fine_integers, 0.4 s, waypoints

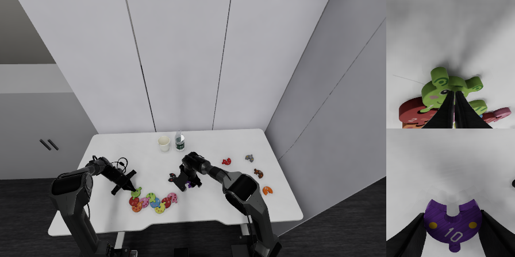R 318 -26 53, 2 4 -100, 75 66 4, 49. L 303 268 27, -19 -51 -84, 67 -69 27, 0. Camera -81 -15 880, 69 -4 -72, -5 -100 1
31776,-2622,5310,12920,28626,606,4934,30303,26822,2651,24954,9133,-5090,0

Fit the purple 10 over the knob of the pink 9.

25149,2096,5416,17088,26571,-308,3878,30126,26937,2279,25096,9136,-5101,0
